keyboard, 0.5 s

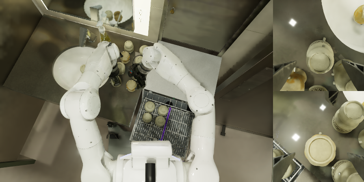R -30 1050 401, -39 91 -16, -38 0 93, 84. L -142 1054 432, 0 100 -1, -38 1 92, 84. Camera 1135, -1 95 31, 100 1 0

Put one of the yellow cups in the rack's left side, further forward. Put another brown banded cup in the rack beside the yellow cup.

R> a8 f34 s4 L> d2 f25 w2 z2
